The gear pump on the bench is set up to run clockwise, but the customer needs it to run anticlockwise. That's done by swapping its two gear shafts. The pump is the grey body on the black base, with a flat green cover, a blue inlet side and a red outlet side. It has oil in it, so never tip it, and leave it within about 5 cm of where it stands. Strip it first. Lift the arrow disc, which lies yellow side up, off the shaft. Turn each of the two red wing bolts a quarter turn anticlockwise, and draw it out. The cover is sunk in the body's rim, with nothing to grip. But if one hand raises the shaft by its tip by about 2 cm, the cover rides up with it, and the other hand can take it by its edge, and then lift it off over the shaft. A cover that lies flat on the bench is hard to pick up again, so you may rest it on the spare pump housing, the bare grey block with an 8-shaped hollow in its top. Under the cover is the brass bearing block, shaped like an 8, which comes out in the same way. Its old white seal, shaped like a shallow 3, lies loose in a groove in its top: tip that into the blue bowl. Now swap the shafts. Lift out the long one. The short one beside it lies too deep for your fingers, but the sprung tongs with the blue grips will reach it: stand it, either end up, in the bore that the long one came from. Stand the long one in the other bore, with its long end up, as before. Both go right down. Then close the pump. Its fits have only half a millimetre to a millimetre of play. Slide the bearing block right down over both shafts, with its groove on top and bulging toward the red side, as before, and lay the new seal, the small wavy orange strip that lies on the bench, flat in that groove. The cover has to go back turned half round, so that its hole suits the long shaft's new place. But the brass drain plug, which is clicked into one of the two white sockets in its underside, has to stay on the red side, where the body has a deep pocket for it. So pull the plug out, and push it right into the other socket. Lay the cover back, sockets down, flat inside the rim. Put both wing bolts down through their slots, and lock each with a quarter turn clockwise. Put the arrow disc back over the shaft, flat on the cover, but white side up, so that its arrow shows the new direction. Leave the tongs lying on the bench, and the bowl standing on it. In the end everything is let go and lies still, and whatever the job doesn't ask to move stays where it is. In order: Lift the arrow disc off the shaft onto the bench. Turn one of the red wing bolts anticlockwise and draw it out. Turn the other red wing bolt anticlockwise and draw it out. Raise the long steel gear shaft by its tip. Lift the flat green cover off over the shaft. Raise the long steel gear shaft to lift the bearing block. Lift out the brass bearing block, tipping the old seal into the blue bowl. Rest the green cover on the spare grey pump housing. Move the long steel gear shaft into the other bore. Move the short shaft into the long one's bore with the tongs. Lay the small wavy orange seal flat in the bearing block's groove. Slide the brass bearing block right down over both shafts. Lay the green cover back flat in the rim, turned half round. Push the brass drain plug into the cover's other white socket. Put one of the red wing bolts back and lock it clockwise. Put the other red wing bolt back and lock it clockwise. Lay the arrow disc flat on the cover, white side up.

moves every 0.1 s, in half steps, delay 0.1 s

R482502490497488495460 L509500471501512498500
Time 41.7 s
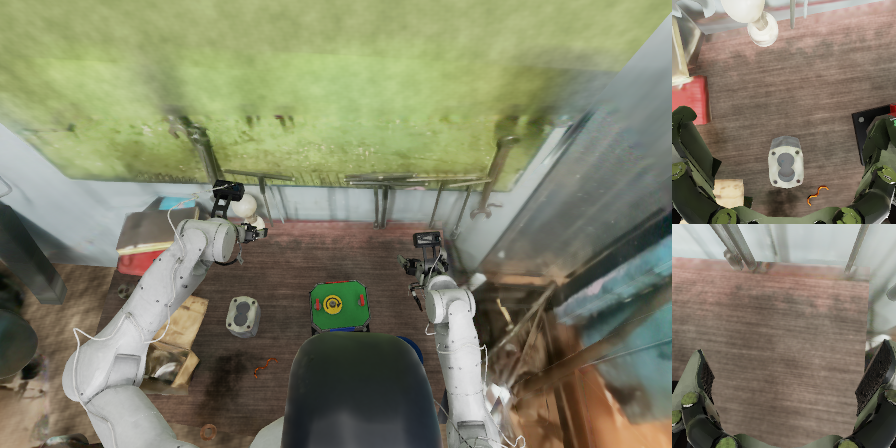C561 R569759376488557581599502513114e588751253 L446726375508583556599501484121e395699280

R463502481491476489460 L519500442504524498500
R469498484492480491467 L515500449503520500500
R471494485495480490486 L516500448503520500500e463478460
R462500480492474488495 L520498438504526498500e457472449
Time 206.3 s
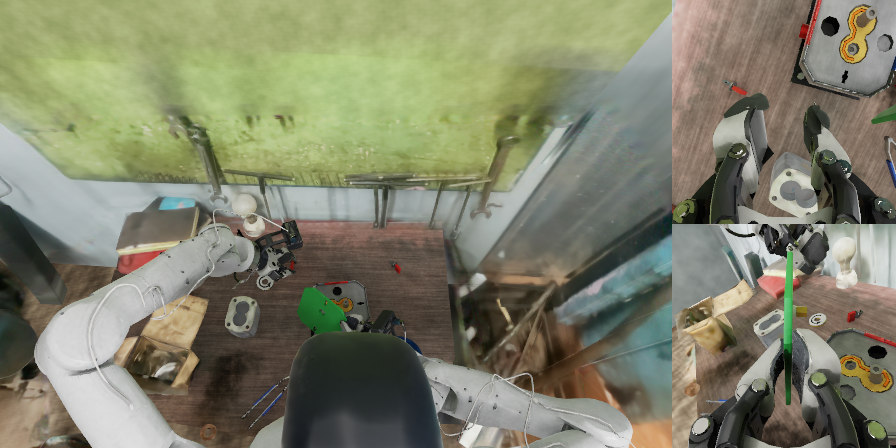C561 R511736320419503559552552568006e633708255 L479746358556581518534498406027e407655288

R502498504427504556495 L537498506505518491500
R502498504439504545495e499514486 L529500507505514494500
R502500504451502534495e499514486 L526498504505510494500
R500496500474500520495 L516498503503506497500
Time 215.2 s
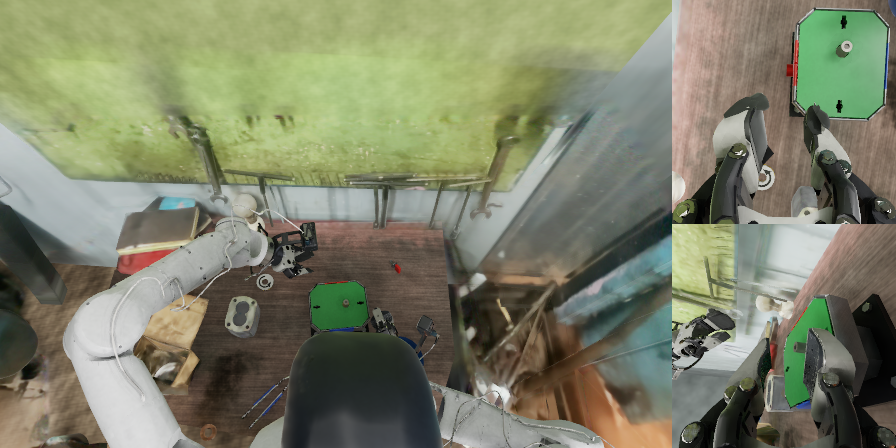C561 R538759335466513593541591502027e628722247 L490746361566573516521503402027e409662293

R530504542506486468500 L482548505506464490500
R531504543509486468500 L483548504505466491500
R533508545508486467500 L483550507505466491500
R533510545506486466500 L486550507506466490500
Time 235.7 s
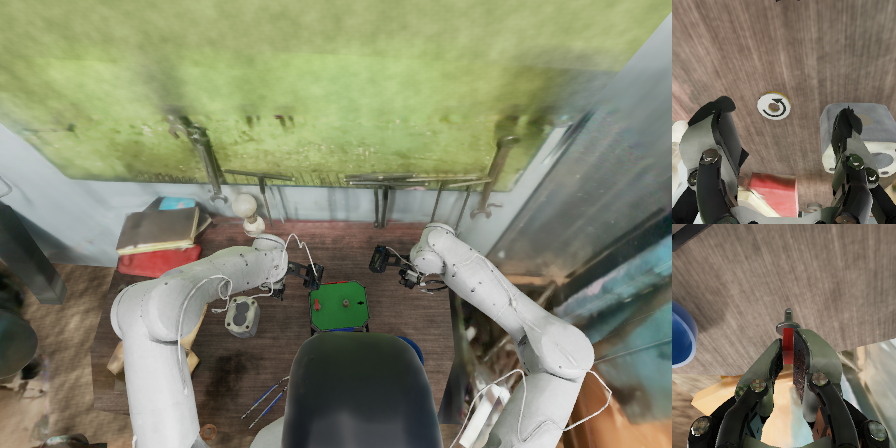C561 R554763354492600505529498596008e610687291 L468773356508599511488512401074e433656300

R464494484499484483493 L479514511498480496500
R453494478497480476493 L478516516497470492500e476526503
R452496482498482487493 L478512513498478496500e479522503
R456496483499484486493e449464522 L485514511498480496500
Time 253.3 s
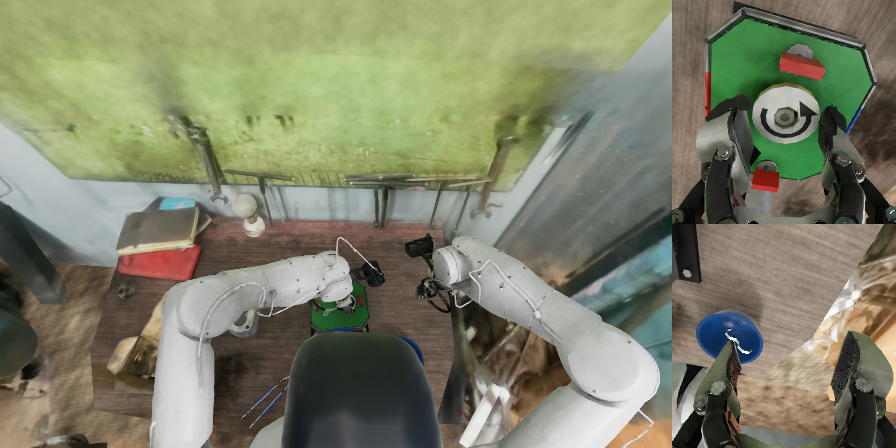C561 R573749342497600509594500533079e609647278 L516771341520598508535500407052e447665304

L500512500
L500510500
L498510499
L500510500
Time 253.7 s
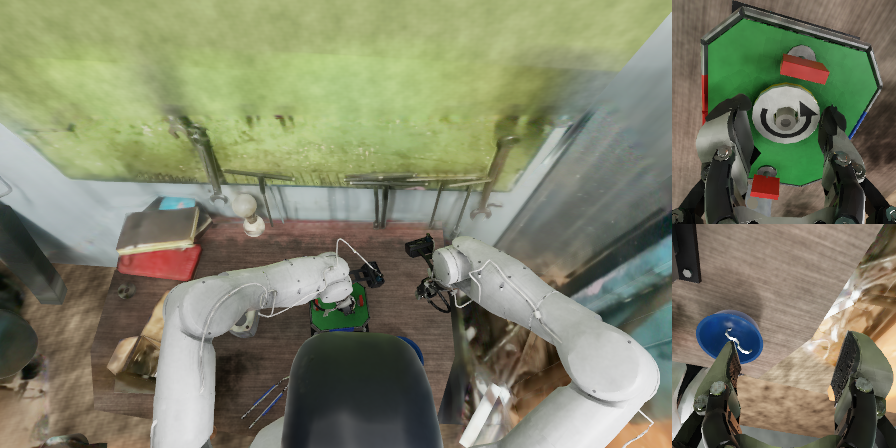C561 R573749342497600509594500533079e609647278 L516773341520598508535500407052e447666304

L500508500
L500504500
hold
hold
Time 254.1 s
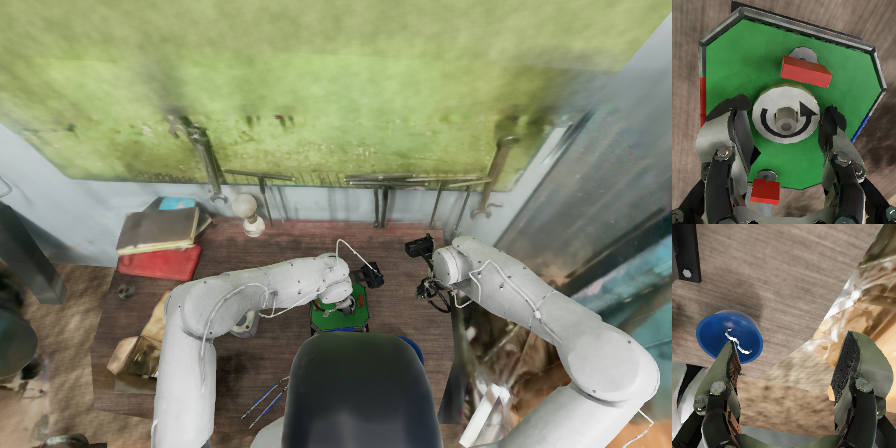C561 R573749342497600509594500533079e609647278 L516774341520598508536500407052e448666305

hold
L498502499500500500515
L498502499500500500515
L498502499499500502513
hold
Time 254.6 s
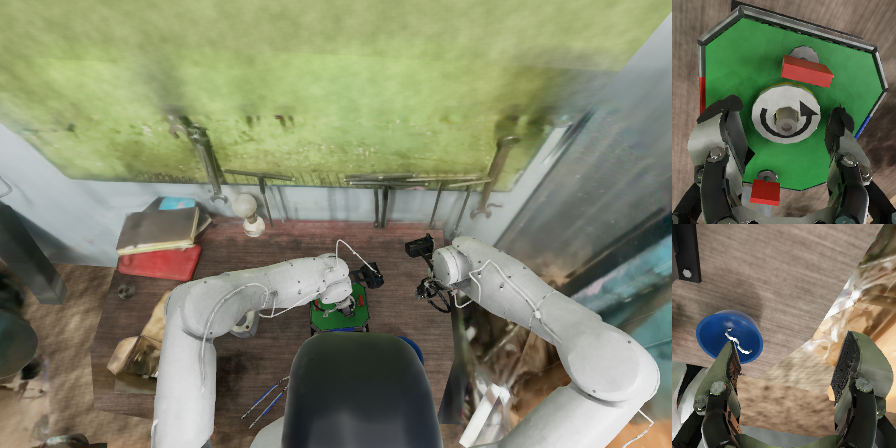C561 R573749342497600509594500533079e609647278 L515774341519598507536500407065e448666305

hold
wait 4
L503470500
L503440500
L495424506
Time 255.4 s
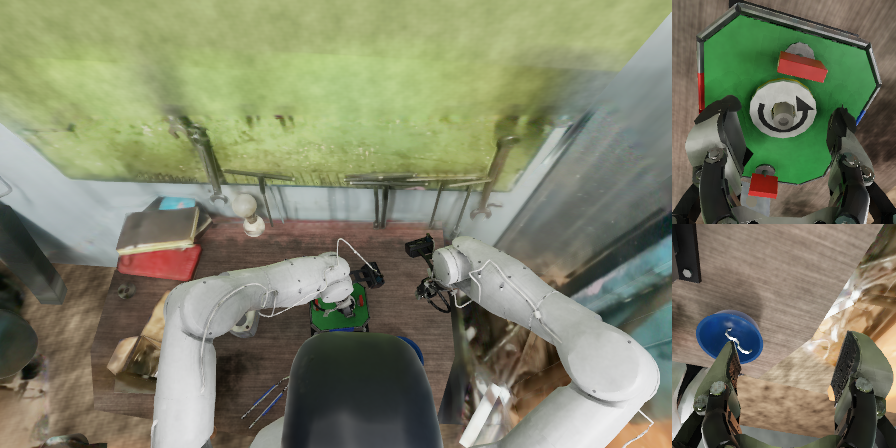C561 R573749342497600509594500533079e609647278 L516769340519598507536499407066e446663304

L485426508
L463428512503500500524
L446428516503500500524
L437428520501500498515e432470480
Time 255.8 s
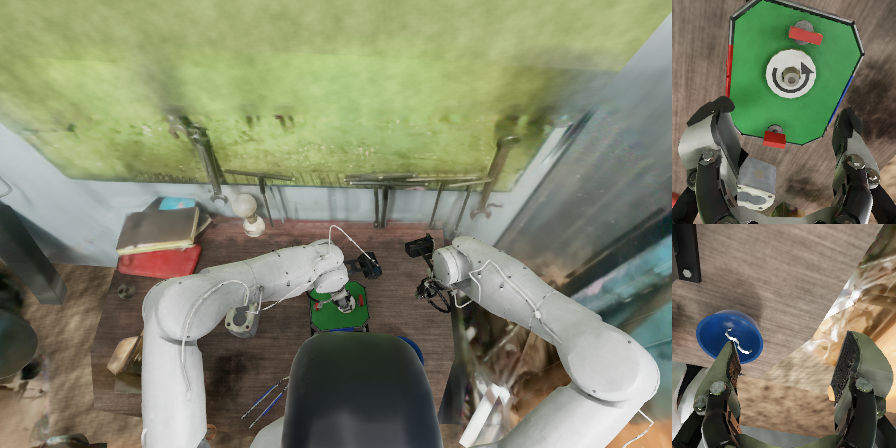C561 R573749342497600509594500533079e609647278 L509755342519598507535500406087e440655301

L437428520e433476479
L465456512
L490484505
hold
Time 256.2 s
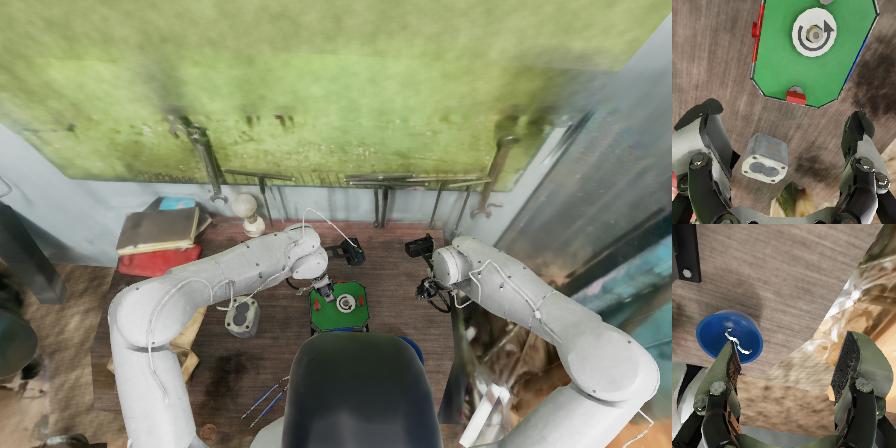C561 R573749342497600509594500533079e609647278 L501746345520598507535500406089e431652298

hold
hold
hold
hold
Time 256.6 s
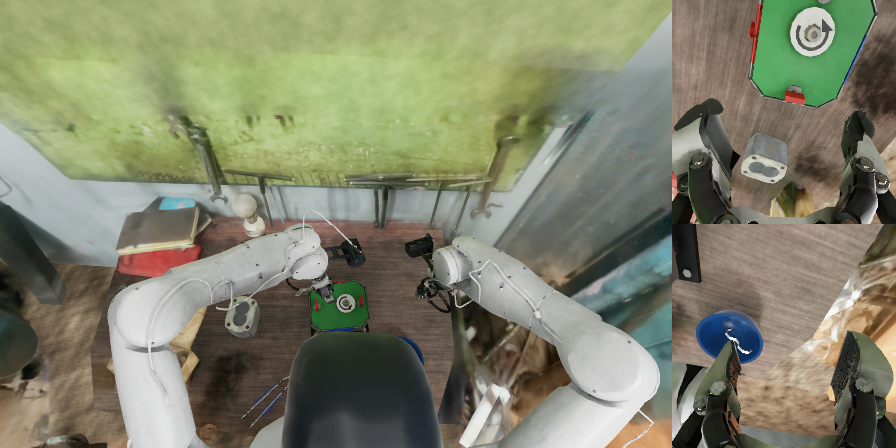C561 R573749342497600509594500533079e609647278 L501746345520598507535500406089e431652298

hold
hold
hold
hold
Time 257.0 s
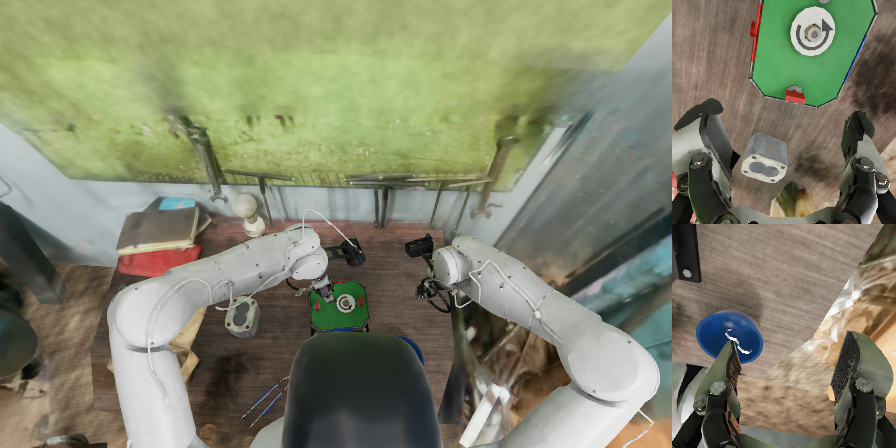C561 R573749342497600509594500533079e609647278 L501746345520598507535500406089e431651298

hold
hold
hold
hold
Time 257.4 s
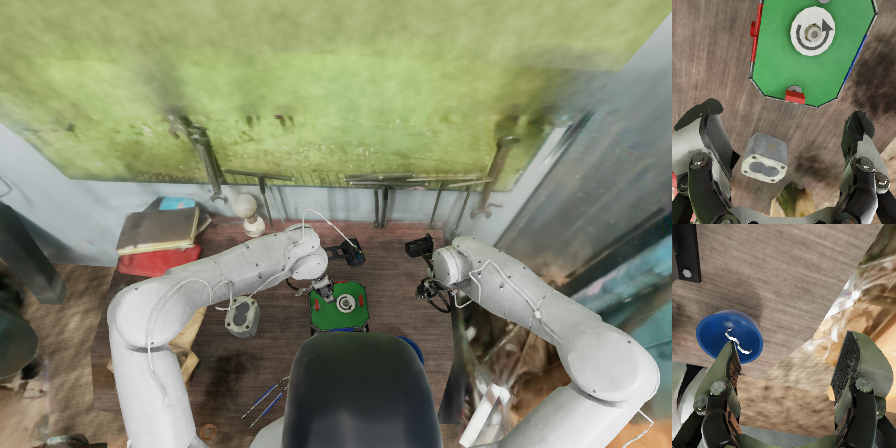C561 R573749342497600509594500533079e609647278 L501746345520598507535500406089e431651298

done
